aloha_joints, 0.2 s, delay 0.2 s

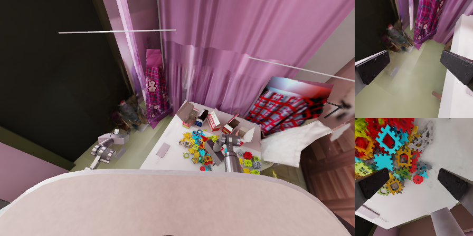R joints 113 -101 -77 -67 -16 89 55, 402 -266 111, -1 -1 -100, -88 -47 1, 94. L joints -80 -89 104 -102 16 45 -19, 554 424 211, 75 0 -66, 0 -100 0, 94. Torso joints 228. Base. Camera 59 -3 1037, 63 0 -78, 2 -100 2
[-1.393, -1.551, 1.807, -1.780, 0.274, 0.778, -0.338, 1.00, 1.979, -1.769, -1.351, -1.173, -0.275, 1.551, 0.956, 1.00, 0.228, 0.000, 0.000, 0.000]

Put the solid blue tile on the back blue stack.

[-1.393, -1.551, 1.807, -1.780, 0.274, 0.778, -0.338, 1.00, 1.978, -1.769, -1.351, -1.173, -0.275, 1.551, 0.955, 1.00, 0.228, 0.019, 0.003, 0.023]
